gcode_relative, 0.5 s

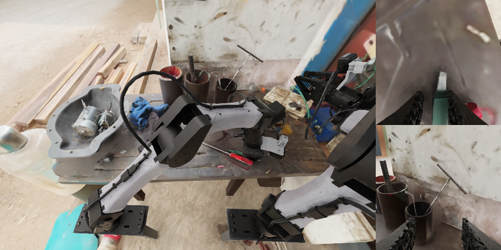R 367 -355 275, 82 58 0, 58 -82 0, 44. L 227 -253 14, -12 -28 -95, -94 34 1, 26. Camera -67 -17 575, 62 4 -78, 4 -100 -2

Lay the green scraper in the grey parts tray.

T1 G91 G1 X0.0 Y0.0 Z0.0 A0.0 B0.0 C0.0 S45.7
T2 G91 G1 X0.7 Y1.0 Z-0.2 A0.1 B0.0 C0.0 S25.4
